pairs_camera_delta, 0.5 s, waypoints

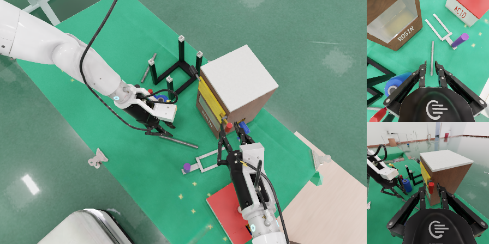R 128 15 682, -15 -75 64, 99 -15 6, 35. L -45 31 857, 48 43 76, -27 90 -34, 27. Camera 895, 0 -34 -94

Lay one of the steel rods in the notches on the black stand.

R: position x=+0 y=+0 z=+0 rotation rx=+0.2 ry=+0.0 rz=-0.3 grip=+1 | L: position x=-3 y=+11 z=+8 rotation rx=+0.5 ry=+1.0 rz=+1.7 grip=-1
